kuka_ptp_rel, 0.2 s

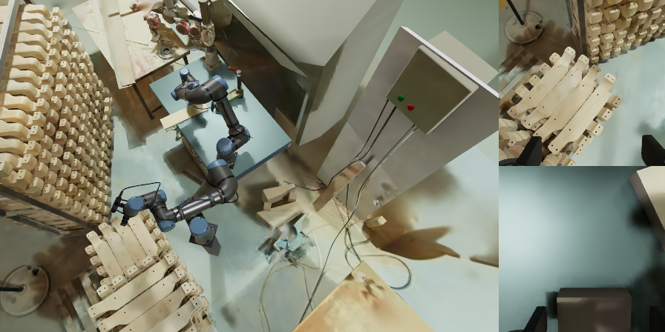R joints -125 -123 -97 -48 91 128, 440 -769 118, 0 0 -100, -29 96 0, 88. L joints -45 -53 -109 -85 73 42, 370 357 544, 49 3 -87, -1 -100 -4, 88. Camera -404 615 2233, 10 -39 -92, -97 -24 0

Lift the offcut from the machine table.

R: PTP_REL {A1 -0.02, A2 0.16, A3 0.13, A4 -0.27, A5 0.00, A6 -0.02}
